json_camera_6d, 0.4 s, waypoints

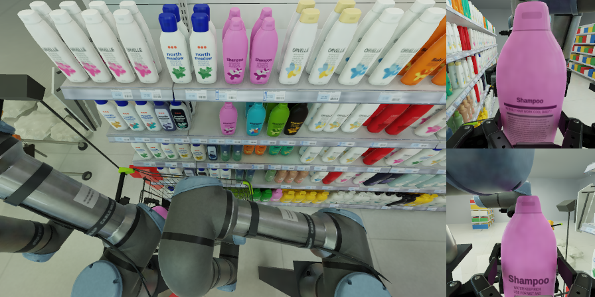R -237 268 707, -99 -12 13, 17 -85 51, 88. L -235 286 738, 97 23 6, -17 84 -51, 75. Camera 755, -2 -52 -85
{"right": {"position": [-0.237, 0.268, 0.707], "rotation": [-0.046, -0.519, -0.853, 0.166, -0.846, 0.506], "gripper": 0.088}, "left": {"position": [-0.235, 0.286, 0.738], "rotation": [0.167, -0.484, -0.859, -0.167, 0.845, -0.508], "gripper": 0.075}}

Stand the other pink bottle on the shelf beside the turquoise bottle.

{"right": {"position": [-0.247, 0.265, 0.706], "rotation": [-0.048, -0.518, -0.854, 0.165, -0.847, 0.505], "gripper": 0.088}, "left": {"position": [-0.235, 0.285, 0.738], "rotation": [0.170, -0.473, -0.864, -0.176, 0.848, -0.499], "gripper": 0.036}}
